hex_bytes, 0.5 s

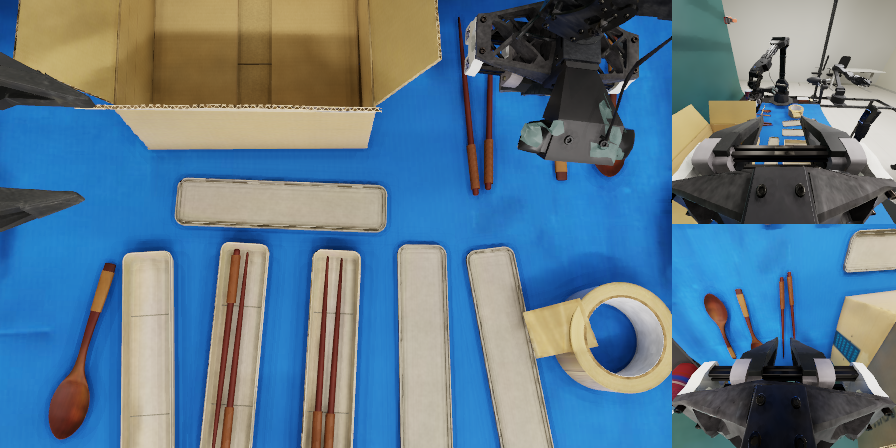R 198 590 276, -9 100 4, -99 -9 7, 15. L -166 383 134, 100 1 -2, -2 -3 -100, 61. Camera 681, 2 98 21, 100 -2 0

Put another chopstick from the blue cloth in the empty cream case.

772820855800800800BD1800800800800800800000
